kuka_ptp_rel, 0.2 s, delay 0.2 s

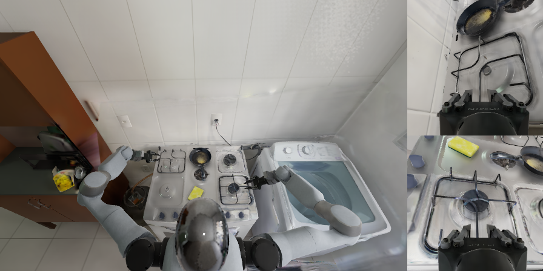R joints -138 -15 81 93 41 9 -56, 439 -294 54, 14 64 -76, 98 -1 18, 31. L joints 139 37 -68 -60 -52 -28 41, 666 342 85, 43 -56 -71, -87 -3 -50, 30. Camera -117 -5 1136, 70 0 -72, 0 -100 0

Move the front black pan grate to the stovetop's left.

R: PTP_REL {A1 -0.30, A2 -0.40, A3 0.00, A4 -0.40, A5 0.16, A6 0.87, A7 0.00}
R: GRIP(0.0)
L: PTP_REL {A1 -5.94, A2 -5.15, A3 0.89, A4 -15.05, A5 -2.28, A6 16.97, A7 -5.92}
L: GRIP(50.1)
